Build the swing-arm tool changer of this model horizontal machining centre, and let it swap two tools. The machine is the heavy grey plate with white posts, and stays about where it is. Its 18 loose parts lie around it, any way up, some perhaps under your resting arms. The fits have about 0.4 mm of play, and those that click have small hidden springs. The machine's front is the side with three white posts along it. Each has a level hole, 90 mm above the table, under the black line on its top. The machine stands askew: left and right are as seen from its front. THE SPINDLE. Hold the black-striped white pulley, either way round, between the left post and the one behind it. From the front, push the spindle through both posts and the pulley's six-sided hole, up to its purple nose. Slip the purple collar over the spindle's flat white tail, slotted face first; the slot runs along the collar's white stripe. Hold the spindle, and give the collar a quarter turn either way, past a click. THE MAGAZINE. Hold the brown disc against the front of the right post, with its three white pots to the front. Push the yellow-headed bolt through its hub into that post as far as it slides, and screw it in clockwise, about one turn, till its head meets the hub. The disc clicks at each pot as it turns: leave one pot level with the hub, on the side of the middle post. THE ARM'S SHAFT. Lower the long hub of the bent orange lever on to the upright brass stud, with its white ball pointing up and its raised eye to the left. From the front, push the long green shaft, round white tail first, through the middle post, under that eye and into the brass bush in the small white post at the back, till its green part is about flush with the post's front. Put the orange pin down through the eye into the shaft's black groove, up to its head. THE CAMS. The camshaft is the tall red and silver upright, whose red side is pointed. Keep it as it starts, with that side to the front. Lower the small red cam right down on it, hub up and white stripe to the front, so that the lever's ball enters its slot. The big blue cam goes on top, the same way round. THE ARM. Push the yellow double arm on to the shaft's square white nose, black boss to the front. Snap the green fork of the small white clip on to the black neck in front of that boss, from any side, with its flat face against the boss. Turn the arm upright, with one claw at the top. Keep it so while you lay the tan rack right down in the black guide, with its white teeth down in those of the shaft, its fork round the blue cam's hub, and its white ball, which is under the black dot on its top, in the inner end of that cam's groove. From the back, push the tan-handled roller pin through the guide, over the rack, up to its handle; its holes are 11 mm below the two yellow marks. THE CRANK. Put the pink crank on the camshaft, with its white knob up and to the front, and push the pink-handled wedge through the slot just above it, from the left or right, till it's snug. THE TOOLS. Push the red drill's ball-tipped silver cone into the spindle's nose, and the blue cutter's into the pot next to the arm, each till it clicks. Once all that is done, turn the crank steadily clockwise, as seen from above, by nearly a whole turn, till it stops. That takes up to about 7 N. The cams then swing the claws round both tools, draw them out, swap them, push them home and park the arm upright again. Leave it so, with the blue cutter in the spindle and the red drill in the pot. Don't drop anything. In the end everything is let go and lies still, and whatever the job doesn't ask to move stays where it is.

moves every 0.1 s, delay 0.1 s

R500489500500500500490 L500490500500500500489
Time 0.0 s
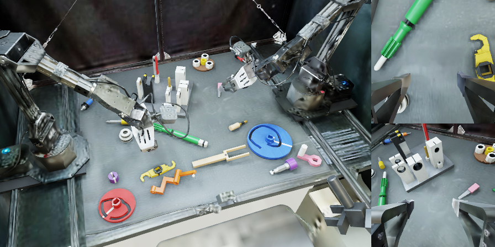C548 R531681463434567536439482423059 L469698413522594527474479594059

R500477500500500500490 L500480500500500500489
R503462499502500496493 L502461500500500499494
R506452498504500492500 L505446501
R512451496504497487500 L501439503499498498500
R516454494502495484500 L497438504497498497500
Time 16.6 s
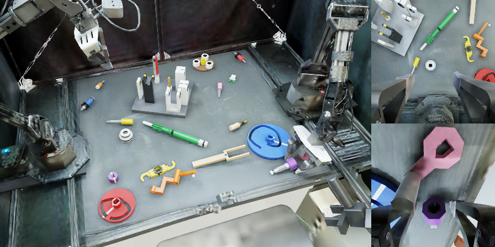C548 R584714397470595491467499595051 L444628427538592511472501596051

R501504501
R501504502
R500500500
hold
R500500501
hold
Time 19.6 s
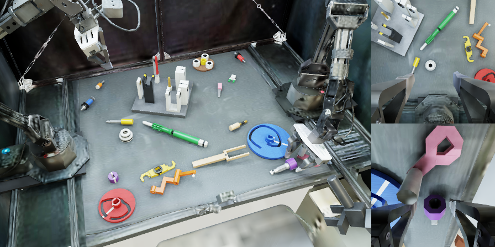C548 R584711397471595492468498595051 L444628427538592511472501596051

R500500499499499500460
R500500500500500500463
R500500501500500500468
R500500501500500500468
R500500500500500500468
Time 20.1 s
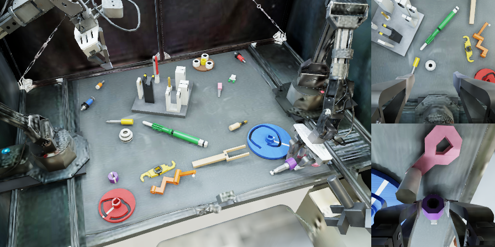C548 R584711397471595491467499595034 L444628427538592511472501596051

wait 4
R500494500
R500488500
R500477500
R500470499
R500473499
R500479500
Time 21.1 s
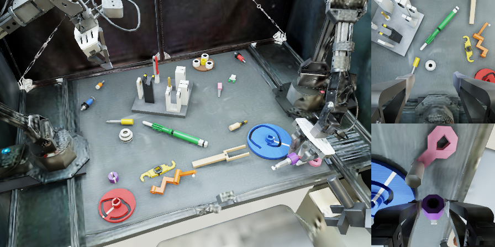C548 R584702397471595491467498594034 L444628427538592511472501596051

R500485499
R500489499
R500493498
R500496499
R500497499
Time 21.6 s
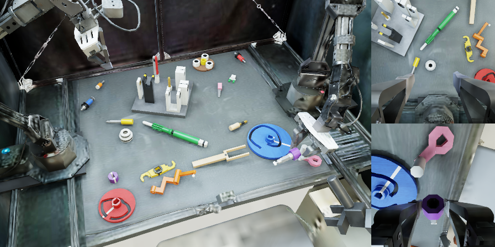C548 R584698398471595492467498594034 L444628427538592511472501596051

R500498498
R500499498
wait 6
L500504499499497501509
L501509499498494503510
L501517499497488506506
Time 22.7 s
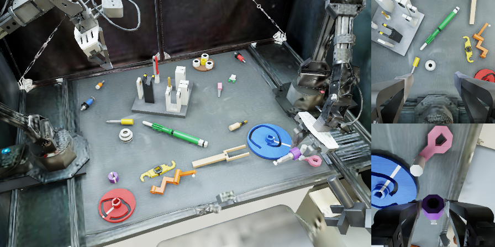C548 R584698397471595491467499595034 L444629428537592511468501595059

L501524498495484509500
L500526497496482510500
L499527498497482511500
L499527498498482511500
L499527498499482511500
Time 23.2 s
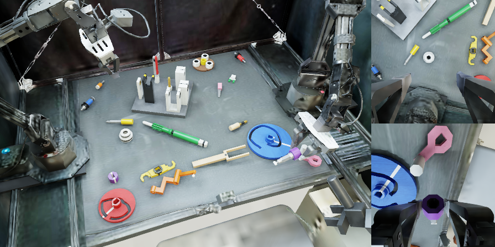C548 R584698397471595491467499595034 L445639427522597513442502582060

L498527498501481511500
L498527498502481511500
L498528498503481511500
L497528499505481510500
L497527499507482509500
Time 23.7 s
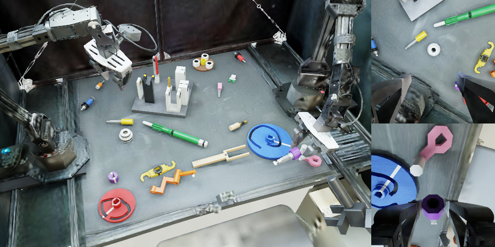C548 R584698397471595491467499595034 L445650427503598519420491559060

L497527499508482509500
L498527499509482508500
L498528499511482508500
L497528500512483507500
L497528500513484506500
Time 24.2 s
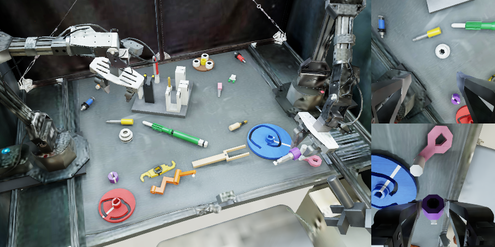C548 R584698397471595491467499595034 L444662427485595529408476531060

L497528500515485505500
L498528500516485505500
L498527500517487504500
L497527501518487502500
L497527501519488501500
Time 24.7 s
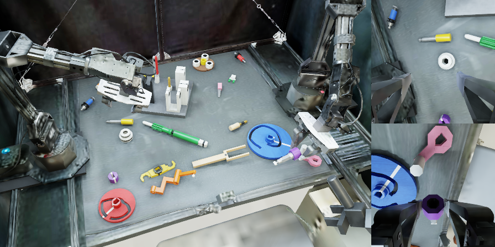C548 R584698397471595491467499595034 L445676426472585545405469498060

L497527501520489500500
L497527500520491499500
L498527501521492498500
L498527501521493496500
L497527501521494495500
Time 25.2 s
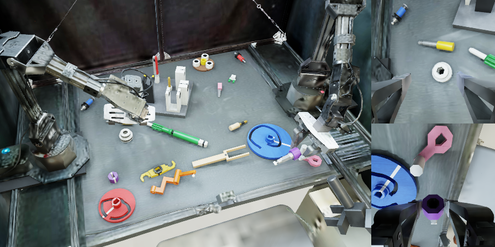C548 R584698397471595491467499595034 L445688426467571562406479474060

L497526501521496494500
L497526501520497494500
L498516501513499496500
L497514502511500496500
L497513502511500496500
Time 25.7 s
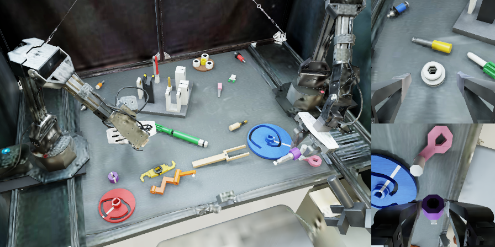C548 R584698397471595491467499595034 L445697425469560573406494465060

L497514501511500496500
L497508501508501498500
L496506501505501499500
L496505502504501499500
L496505502503501500500
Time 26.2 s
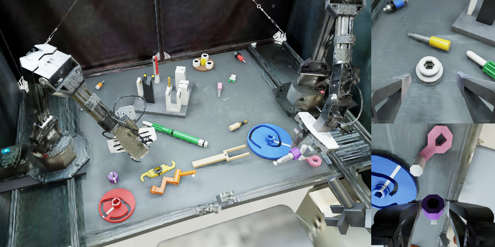C548 R584698397471595491467499595034 L445703425471555578407502464060

L496504501503501500500
L496502501
L496501501
L496502501
L496501501
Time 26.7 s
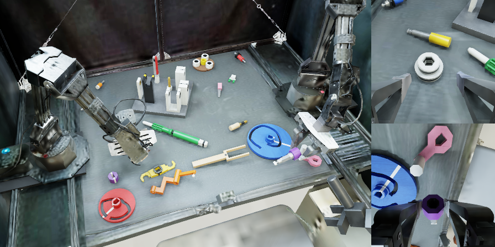C548 R584698397471595491467499595034 L445705425471555579407503464060

L496501501
L497500501
L497499501
L496497501
L496497501
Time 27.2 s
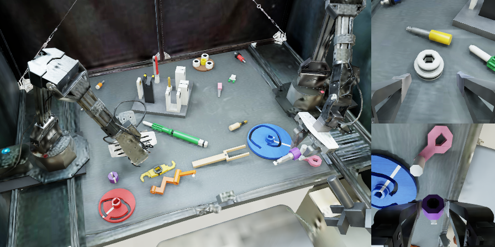C548 R584698397471595491467499594034 L445707425471554579407503464060

L496496501
L496496501
L496496501
L496496501
L496496501
L498496501
L499497500
L500498500
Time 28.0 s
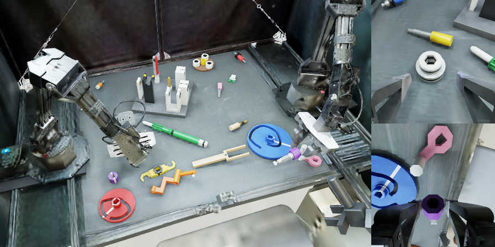C548 R584698397471595491467499594034 L444706425471553580406502465060

L500498500
L500498500
L500498500
L500498500
L500498500
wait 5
L499502503
L498503506
L496506509
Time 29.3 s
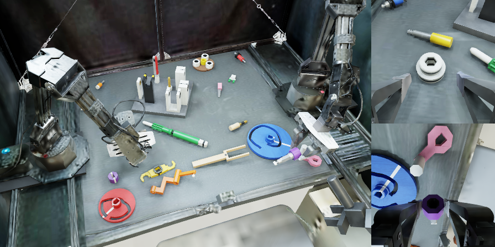C548 R584698397471595491467499594034 L444706426472553580406503466060

L495507511
L495507511
L495507510
L496506509
L496506508
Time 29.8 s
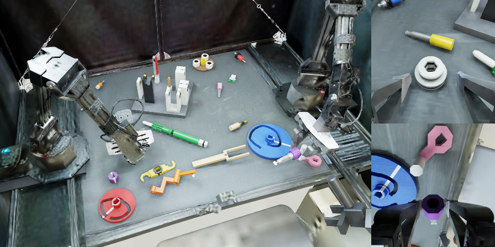C548 R584698397471595491467499594034 L443708429473553580406503466060

L496506507
L496506507
L496506507
L496506506
L496505505
